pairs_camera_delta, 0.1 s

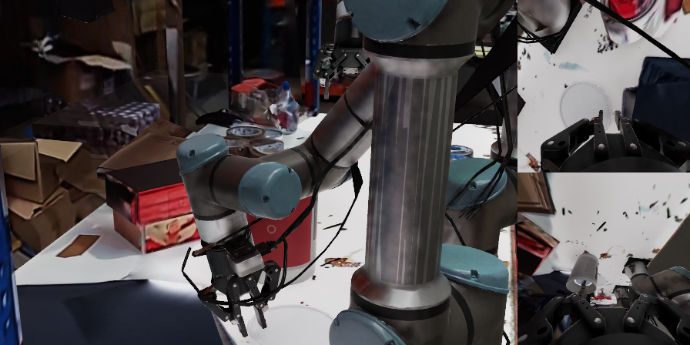R 184 -152 1577, -9 93 -36, 99 5 -14, 87. L -12 242 1240, 23 88 41, -89 36 -27, 29. Camera 670, 0 -94 -33

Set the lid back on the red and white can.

R: position x=+0 y=+0 z=+0 rotation rx=+0.0 ry=+0.0 rz=+0.0 grip=+1 | L: position x=+1 y=+7 z=+2 grip=-1
